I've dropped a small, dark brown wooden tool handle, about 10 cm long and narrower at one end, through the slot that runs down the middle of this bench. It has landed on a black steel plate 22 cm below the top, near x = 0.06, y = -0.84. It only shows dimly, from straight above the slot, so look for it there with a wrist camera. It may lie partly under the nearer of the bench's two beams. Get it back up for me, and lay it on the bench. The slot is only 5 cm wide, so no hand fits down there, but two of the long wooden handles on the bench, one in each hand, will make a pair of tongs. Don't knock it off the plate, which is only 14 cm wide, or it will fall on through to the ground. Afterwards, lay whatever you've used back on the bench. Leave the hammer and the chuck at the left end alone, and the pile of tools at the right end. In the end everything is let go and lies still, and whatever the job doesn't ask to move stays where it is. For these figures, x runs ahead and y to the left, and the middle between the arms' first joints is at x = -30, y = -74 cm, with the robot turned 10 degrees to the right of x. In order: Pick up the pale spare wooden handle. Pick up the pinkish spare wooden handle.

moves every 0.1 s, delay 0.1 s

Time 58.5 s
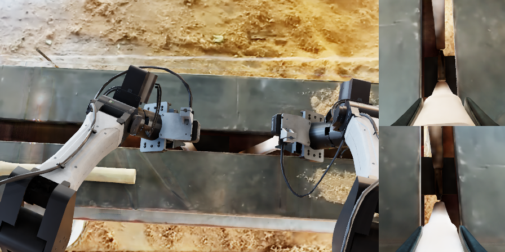C572 R548750323438577513507489599031 L496746325561579505493511401035

R500503499
R500503499
R500503498
R499504499 L500502500500499501490
R498505499500498499490 L501504500500498500490
R496505500 L501504501
R495505500 L500504502
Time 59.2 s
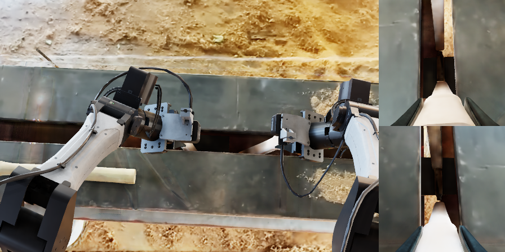C572 R548750323438577513507489599031 L497746324562579505494510401035

R495505500 L500504502
R497505500499499500490 L500504503500500500490
R499505500 L500504502
R500505500499499501490 L500504502500500498490
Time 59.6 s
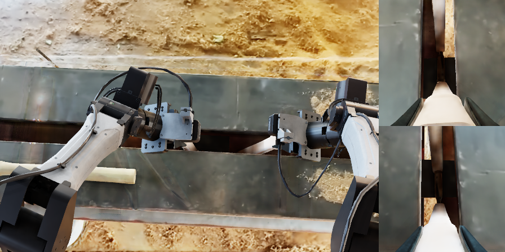C572 R546750323437577512505488599031 L497746325562578505495510401035

R500505500 L500504502
R500505500499499502490 L500504502500500497490
R500505500499499503490 L501504501500501496490
R500505500499499504490 L501504501500501496490
R500505500499499504490 L501504501500501496490
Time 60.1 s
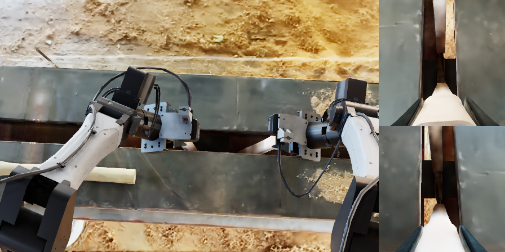C572 R546750323436576512505488599031 L497746325563577505496510401035

R500505500499499503490 L501504501500501497490
R500505500499499503490 L501504501
R501505500 L501504501
R501505500 L501504501
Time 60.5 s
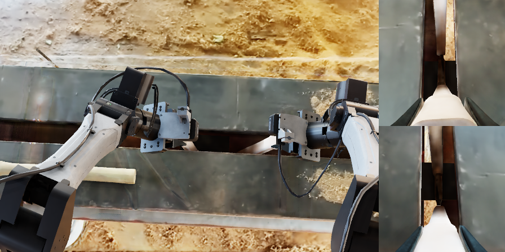C572 R546749323435575512505488599031 L497746325565576505496510401035

R502505501 L500504501
R502505501 L500504500
R502505501 L499504500
R502505501 L498504500
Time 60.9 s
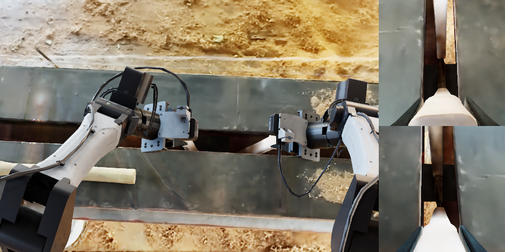C572 R545749323434574512505488599031 L497746325567574504495510401035

R503505501 L497504500
R503505501 L497504499
R503505501 L497504499
R503505501 L497504499
R503505501 L497504500
R503505501 L497504500
R501503500 L498502499501500501490
R498500499500500500490 L499500498502501500490
R498498498 L497499498502501499490
R499496497 L494497498501501498490
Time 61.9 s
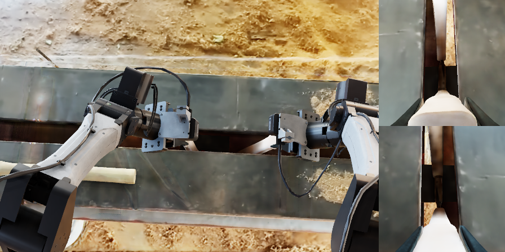C572 R545749323434574512505488599031 L498746325568573504495511401035

R499496496500500502490 L494498499501501497490
R499496497 L496497499501501497490
R499496497500500503490 L498497498501500497490
R499496498500500503490 L498497499501500497490
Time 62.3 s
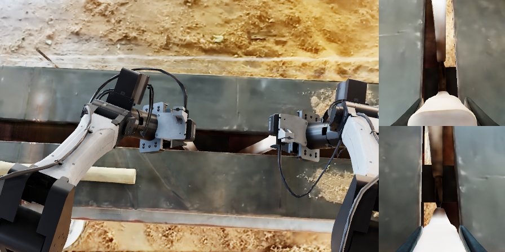C572 R545749323434574513505488599031 L497746325570571504494511401035

R499495498500500504490 L499496499
R499494498500500504490 L499495500
R499493498499500504490 L499494501499500499490
R499492499498499504490 L499493501498500499490
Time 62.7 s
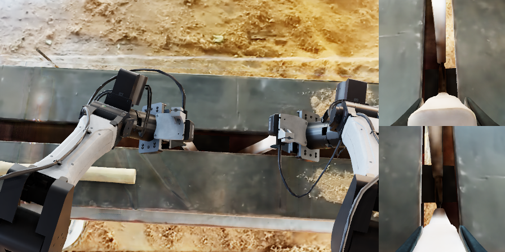C572 R545749323434574513505488599031 L497746325571570504494512401035

R499492500496499504490 L499492503495499499490
R500492502495500504490 L500492505493499499490
R500492502493500504490 L501493505492499499490
R499493501492500504490 L500493504491498498490
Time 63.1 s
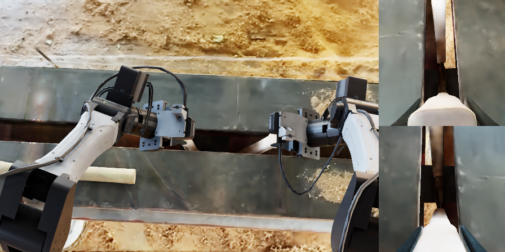C572 R545749324433574511504489599031 L497746326571571503494510401035

R499494500492500504490 L500495502491498498490
R499496498492500504490 L500496501491498498490
R498496496493500503490 L500496499492499498490
R498497496494500503490 L500497497493499498490
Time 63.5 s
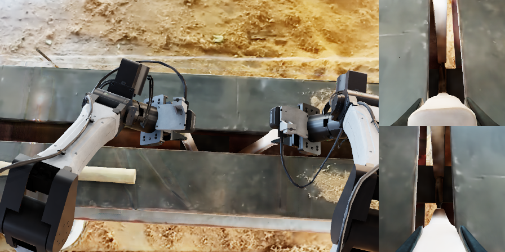C572 R546749326433574508504493600031 L497746328571571500494507400035

R498497495494500503490 L500497497493498498490
R498497495495500503490 L500497497493498498490
R498497495495500503490 L500497497493498498490
R498497495495501503490 L500497497493498498490
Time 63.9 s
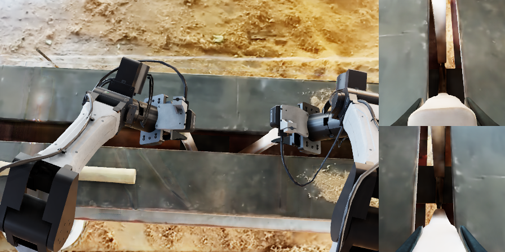C572 R546749326432573507503493600031 L497746328571571500493506400035

R498497495495501503490 L500497497494497498490
R498497494496501502490 L501497496495498498490
R498497494496501502490 L501497496495498499490
R499497495497501502490 L501497496495498499490
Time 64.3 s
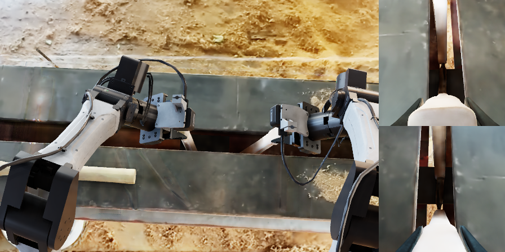C572 R545749326432573505503496600031 L497746329571570499494505400035

R500496499 L501497495496499499490
R501494504503501501490 L501497495496499499490
R501495507505500500490 L501497495
R501495507505500500490 L501498496
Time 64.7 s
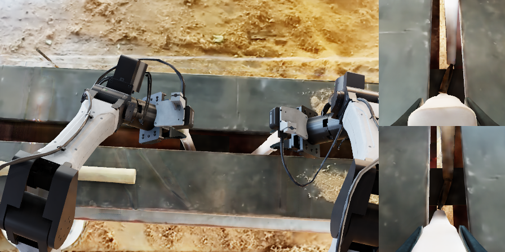C572 R545750323431572501504502600031 L497746329571570499496503400035

R501495507505500500490 L501497496
R501495507505500500490 L501498496
R500495506504500500490 L501498497
R500495504503500500490 L501498498
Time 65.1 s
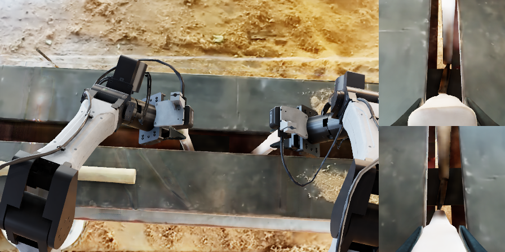C572 R545750324431572502504501600031 L496746329571570498497500400035

R500495503 L501497499
R500496501 L502498500
R500496501 L502498501
R500496501 L502498501
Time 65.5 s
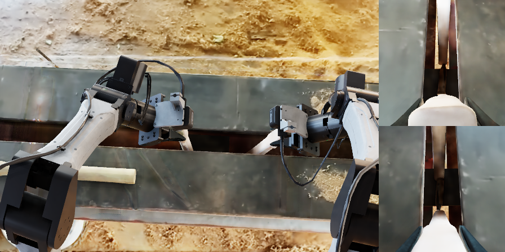C572 R545749325431572503504499600031 L496746328571570497497499400035

R500497500 L502498502
R501498500 L501498502
L502498502
L502498502
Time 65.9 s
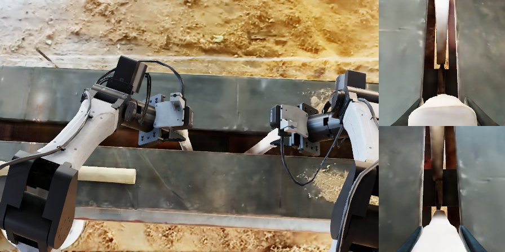C572 R545749325431572504504498600031 L496746328571570496497498400035

L501498502
L501498502
L501498502
L501498502
L501498502
L501498502
L501498502
L500498501
R503499500500500500508 L496497501501501500508
R506497499 L492496502
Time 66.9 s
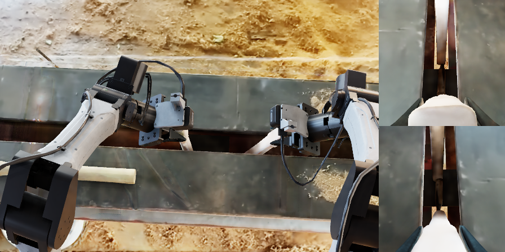C572 R545748325431572504504498600031 L497746328571570496497498400035

R509495497503500499500 L488494502
R512495496505500499500 L484493504
R511497493509500498500 L483493504
R509502489511499498500 L482494506
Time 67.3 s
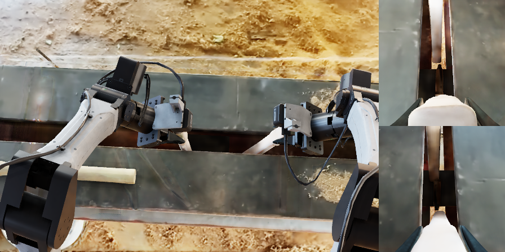C572 R546746325430571506504496600031 L496746326572570494494498400035

R506509489511499497500 L485496506
R504513495511499497500 L489499505
R505513500509500497500 L491498505
R505514503506500497500 L492500505
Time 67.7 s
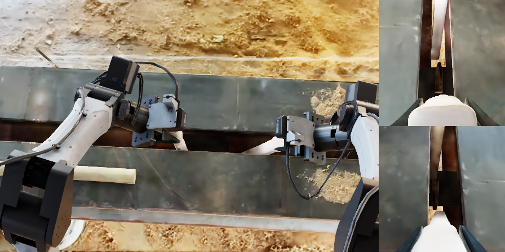C572 R547745321430570512504488599031 L493746326572569494494497400035

R506515505504500497500 L492503506
R506514504503500498500 L492503506
R505516502 L492505506502498502500
R505518501 L491506506502498502500
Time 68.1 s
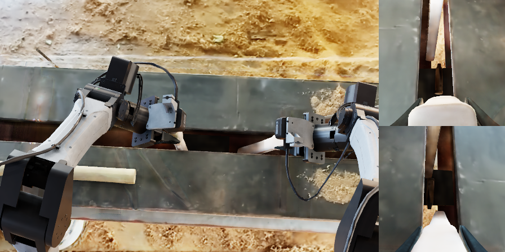C572 R547746322430570514504484599031 L493746326573568494494498400035

R505518499500500497500 L491506506502498505500
R505518498499501495500 L490506506502498508500
R505518497498501492500 L489506507502498514500
R505518498498502489500 L487507508503497519500
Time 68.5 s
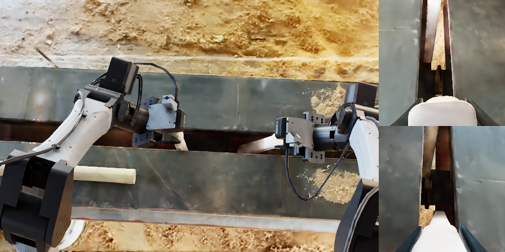C572 R547746322431570516504482598031 L494746326574567494493498400035

R507516499498502486500 L487507508503497524500
R506514499499503485500 L485507508503497526500
R506512499499503484500 L482507509503496527500
R507512499499503484500 L481508509502496527500
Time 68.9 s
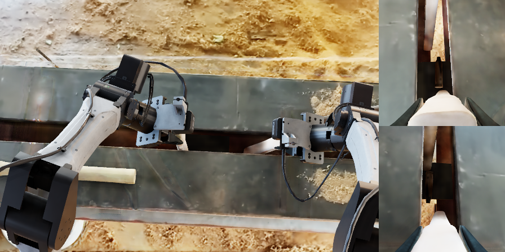C572 R547748322436575516504483598031 L495746326564576494492499400035

R509513500499503486500 L480508509502495524500
R509514500499503487500 L481508509501495520500
R509514500499503490500 L484507510501496514500
R508513500499502491500 L486506510501496511500
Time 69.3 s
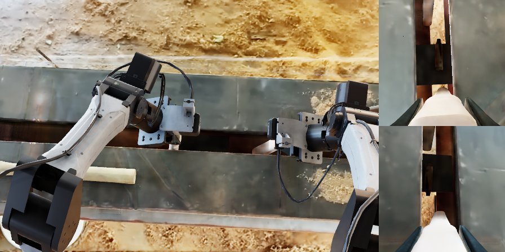C572 R547748322442580516504483598031 L493747326551586495492499400035

R507512500500501493500 L488505509501496508500
R507512500500501493500 L490503509501497507500
R506510500500501494500 L491503509501497506500
R506509500500501495500 L492502508501497505500
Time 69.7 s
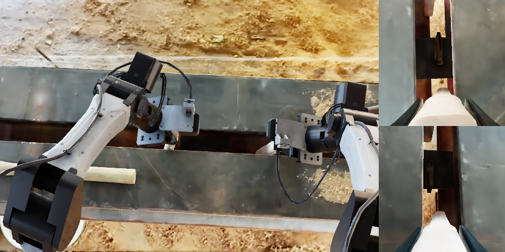C572 R547749322444581516504484599031 L492747326547588496494499400035

R506509501500501495500 L494502507501498504500
R506508501500500496500 L496500505
R506508501500500496500 L498500504
R505507501499500497500
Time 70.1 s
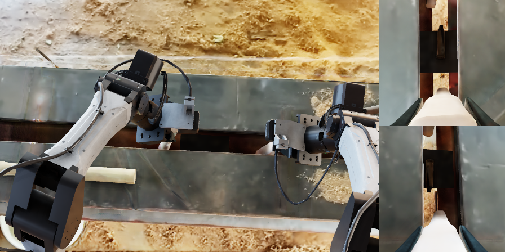C572 R547749321445582517505483598031 L491748328543590497495499400035

R505507501499500497500
R505507501500500497500
R505507501500500497500
R505507501499500497500
R504507501
R504507501
R505507501
R505507501
R505507501
R504507501499500497490 L501500500500500499490
R504507501 L500500500
R505507501
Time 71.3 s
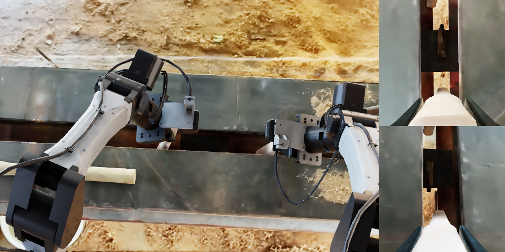C572 R547749321445582517505483598031 L490748328543590497495499400035

R505507501
R505507501 L500499500
R509503500500499500490 L498494500500500496490
R514498498501498502490 L495488500501500493490
R513493498500498505490 L498485499500501490490
R513488498500499508490 L503482498501502489490
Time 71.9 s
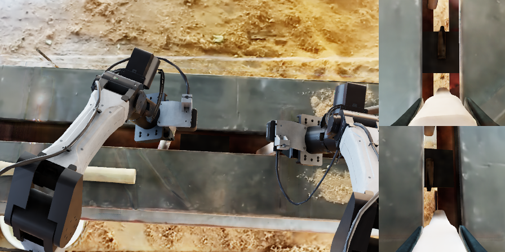C572 R549749321445582517504483598031 L489747329546589497497498400035

R507487501496499511490 L511482496501503488490
R499486504494499514490 L517483495502504487490
R493487506490499517490 L517486496502504487490
R490490506488500519490 L515489496503505487490
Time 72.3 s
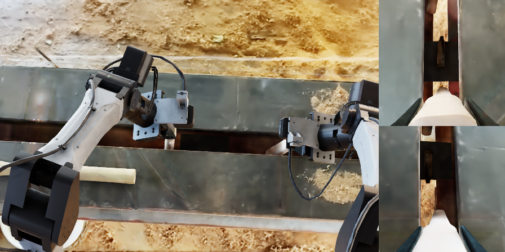C572 R555749323445582515505485599031 L491746329554584495496497400035

R484493503488501518490 L509491496503505487490
R479496501489502516490 L504494496503504488490
R477497499491502514490 L500494498502503489490
R478500499492502513490 L502494499503503492490
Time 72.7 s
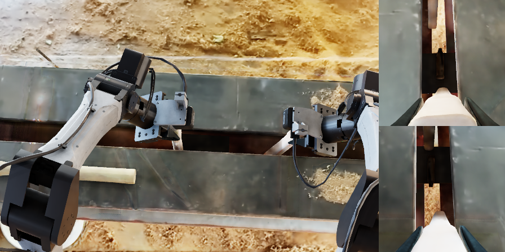C572 R555748325441580510506492599031 L493746328561579494494497400035

R476502499492502513490 L506494496502503494490
R476504498492502512490 L509495496502504495490
R476505498493502512490 L508495496502503496490
R477507498493501512490 L508496495501503497490
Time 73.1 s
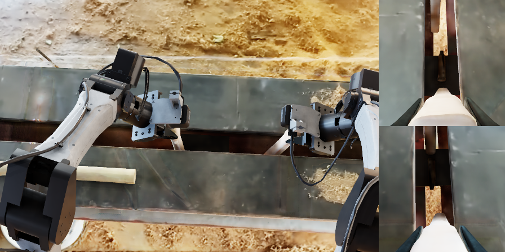C572 R553748326440580509508494600031 L492746329564577494494498400035

R479508497493501512490 L508497495501503497490
R480508496493501512490 L508497494501503497490
R481508496493501511490 L507498495501503497490
R481508496493501511490 L507498494501502497490
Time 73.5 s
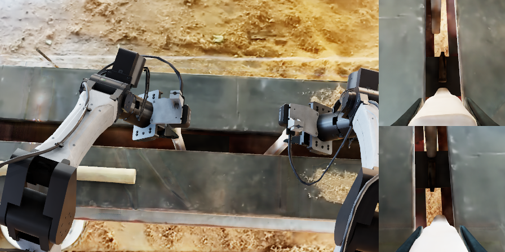C572 R552748326440579509508495600031 L493745329564576495493499400035

R481508496493501511490 L506498494500502497490
R481508496493501511490 L506498493500502498490
R482508496493501511490 L505496495
R482508496493501511490 L504496495
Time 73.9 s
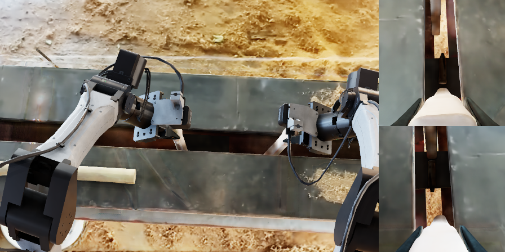C572 R552748326440579509508495600031 L494746329565576495492499400035

R482508496493501511490 L502496497
R482508496493501511490 L500496499
R482508496493501511490 L500496499
R482508496493501511490 L500496500
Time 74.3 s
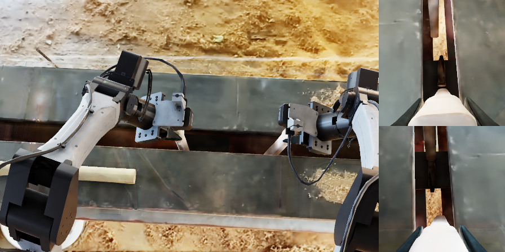C572 R552748326440579509508495600031 L494746328566575494491499400035

R482508496493500511490 L500496501
R482508496493501511490 L500496501
R482508496493501511490 L500497501
R482508496493500511490 L499498501
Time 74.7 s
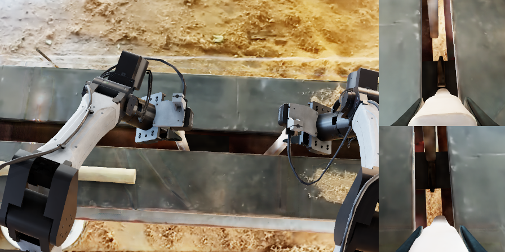C572 R552748326439579509508495600031 L495745328566575494491500400035

R482508496493500511490
R482508496493501511490
R483508496494501510490
R485508496495500509509 L499502501500500500509
R488508497496500507500 L499504501
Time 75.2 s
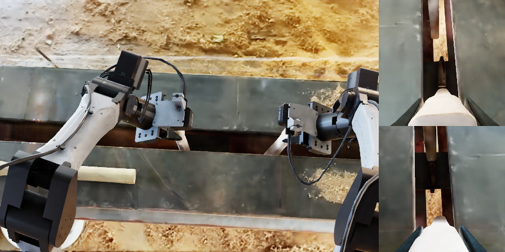C572 R552748326439579509508495600031 L495745328566575494491500400035

R491508498497500505500 L499507501
R495508498498500503500 L500509501
R499508499499500501500 L499510500
R501508500500500499500 L499510501
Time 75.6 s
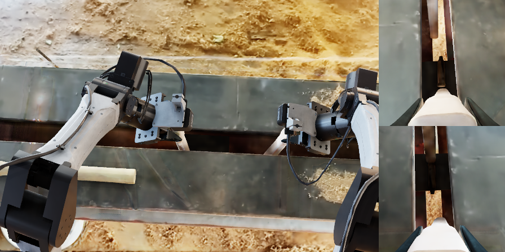C572 R551748326439578509508495600031 L494745327566575494491500400035

R504508500 L499509501500500502500
R506508500500500498500 L498508502500500503500
R512509500499500497500 L496508502500500506500
R516510499499500495500 L494509502500500509500
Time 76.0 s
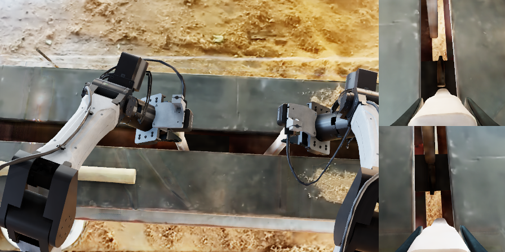C572 R551748326438578509509495599031 L494746327566575494491500400035

R521510499499500493500 L493508503501500512500
R525511499499500492500 L492509504501500514500
R525511499499499492500 L491509504501499513500
R524512499498499492500 L491509504501499512500
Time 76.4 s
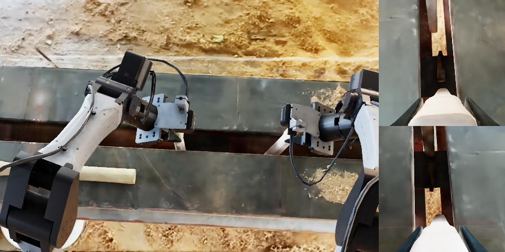C572 R554748326440579510509494599031 L494746327561579494490500400035

R521512499498499493500 L491509504501499511500
R519512499498499494500 L491509504501499511500
R516512500498499495500 L491509504500499511500
R515512500498499496500 L490509504500499510500
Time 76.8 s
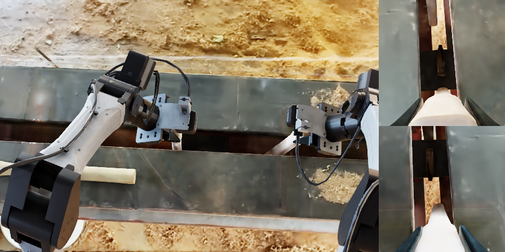C572 R558749326444582510509494599031 L494746327557582495490501401035

R513512500498499496500 L490509504500498510500
R510512500498499498500 L492509504500499508500
R508511500 L495508504500499507500
R505511500 L496507505500499505500
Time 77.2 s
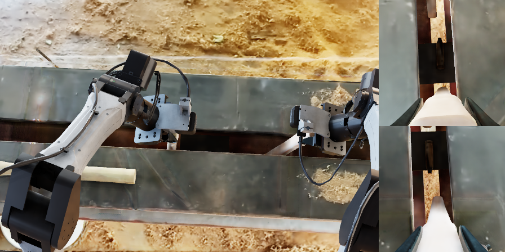C572 R561749326448585510509494599031 L492747327552585495490500400035

R504510500 L497507505500499505500
R503510500 L497507505500499504500
R502510500 L497507504500499504500
R502510500 L498509502499499503500
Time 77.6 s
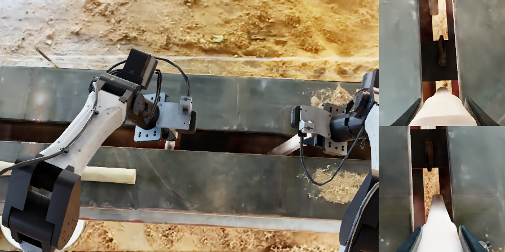C572 R562749326449585510509493599031 L492746328550586496490502400035

R502510500 L498508500
R502510500 L499505500
R502510500
R502510500
